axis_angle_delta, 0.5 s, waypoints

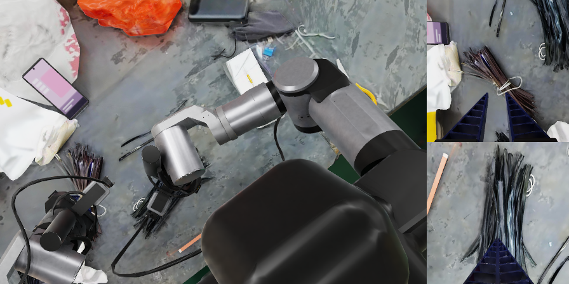R 276 42 51, -10 22 -97, 90 44 0, 1. L 358 236 135, 33 -23 -91, -94 -17 -30, 29. Camera 145 20 1173, 14 -10 -99, -60 -80 0

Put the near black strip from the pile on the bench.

right position: 14.8 -8.9 -0.6; rotation: 0.11 -0.46 -0.88 22.8; gripper: 0.0
left position: 0.0 0.0 0.0; gripper: 3.0
